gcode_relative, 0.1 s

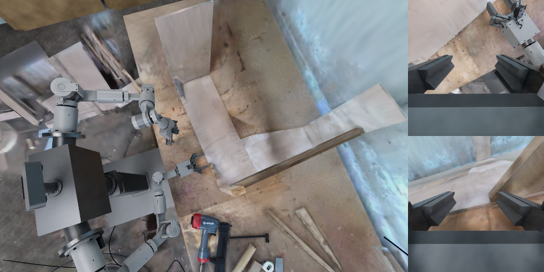R 568 -21 43, 95 10 -30, 3 -97 -24, 72. L 428 156 255, 9 -4 -99, -49 -87 -1, 73. Camera 514 -156 1404, 7 22 -97, 95 -30 0

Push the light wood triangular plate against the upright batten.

T1 G91 G1 X1.4 Y8.5 Z0.2 A-0.8 B0.7 C0.2 S73.9
T2 G91 G1 X0.0 Y0.0 Z0.0 A0.0 B0.0 C0.0 S74.2
